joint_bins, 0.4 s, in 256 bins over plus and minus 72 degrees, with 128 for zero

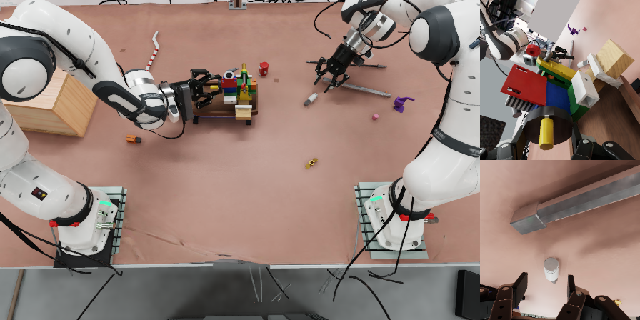R joints 12 38 -7 -106 40 106 26, 481 -332 47, -49 52 -70, -72 -69 -1, 51. L joints -30 17 -6 -144 -147 120 -128, 417 74 160, 39 -90 -22, -50 -1 -86, 56. Camera -225 8 1027, 37 -1 -93, -2 -100 0

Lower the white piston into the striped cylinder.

130 128 128 125 130 132 126 148 128 128 128 128 128 128 128 47
